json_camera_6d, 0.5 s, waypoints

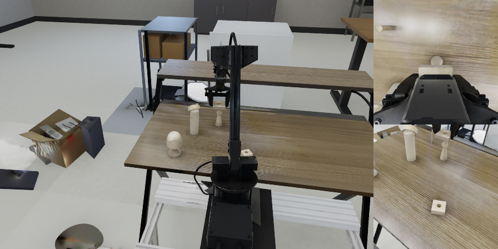R 112 -75 1014, 1 85 52, 100 3 -7, 42. Camera 548, 0 -86 -52
{"arm": {"position": [0.112, -0.075, 1.014], "rotation": [0.075, -0.524, 0.849, 0.997, 0.030, -0.070], "gripper": 0.042}}

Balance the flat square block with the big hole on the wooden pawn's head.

{"arm": {"position": [0.114, -0.075, 1.013], "rotation": [0.078, -0.523, 0.849, 0.997, 0.039, -0.067], "gripper": 0.030}}
